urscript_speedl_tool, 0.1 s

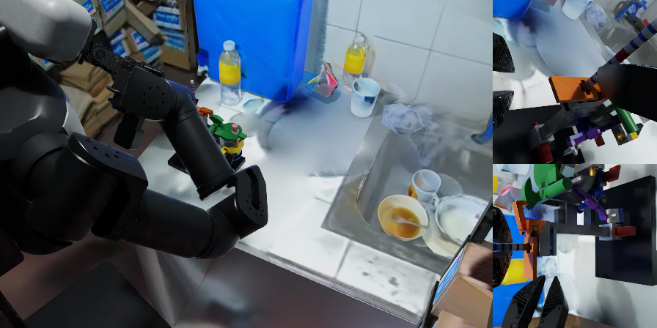R -130 848 932, 37 71 60, -85 -1 53, 7. L -151 930 1001, 81 58 -9, -47 55 -69, 17. Camera 1068, 0 76 65, 100 0 0

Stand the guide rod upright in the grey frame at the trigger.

speedl(in_tool([0.013, 0.001, 0.006, 0.00, 0.04, -0.02]), a=5) # right
rq_move(199) # right
speedl(in_tool([0.000, 0.000, 0.000, 0.00, 0.00, 0.00]), a=5) # left
rq_move(207) # left
